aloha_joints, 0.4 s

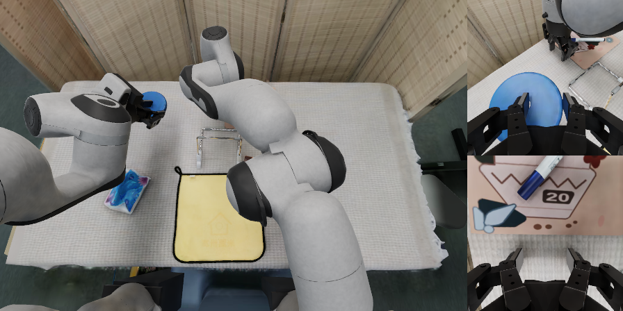R joints 21 64 1 -60 0 124 65, 722 32 22, 0 2 -100, -100 -1 0, 57. L joints -11 -1 6 -142 -80 162 63, 554 204 221, 54 -35 -76, -62 -78 -7, 43. Camera 165 -46 863, 36 1 -93, 4 -100 0
[-0.189, -0.025, 0.097, -2.474, -1.396, 2.828, 1.099, 0.50, 0.362, 1.111, 0.014, -1.046, 0.006, 2.162, 1.135, 0.67]

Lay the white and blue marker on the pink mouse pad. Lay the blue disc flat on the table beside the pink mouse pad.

[-0.188, -0.018, 0.097, -2.467, -1.396, 2.826, 1.099, 0.04, 0.365, 1.116, 0.015, -1.033, -0.016, 2.144, 1.135, 0.67]
